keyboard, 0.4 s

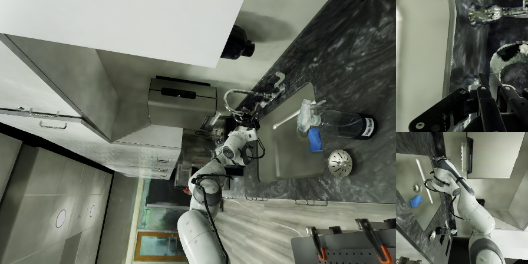R -766 488 790, 1 56 83, 9 -83 55, 11. Camera 555, -77 14 62, 18 98 0

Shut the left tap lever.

> x1
